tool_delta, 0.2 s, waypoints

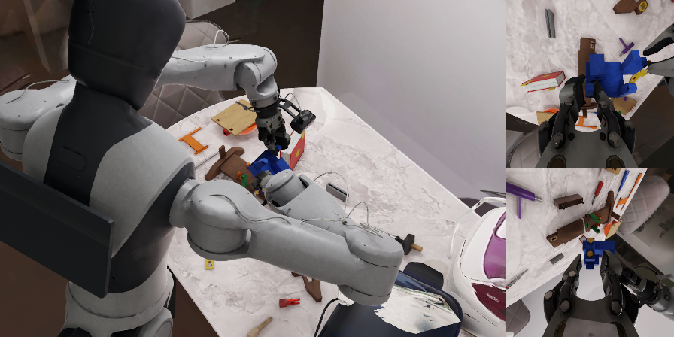R 32 1211 1096, -21 68 70, -61 -65 45, 36. L 65 1190 1214, 25 94 -23, -57 -5 -82, 13. Camera 1398, 0 72 69, 100 0 0

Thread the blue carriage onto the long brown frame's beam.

R500498507500500500499 L500500500500500500487
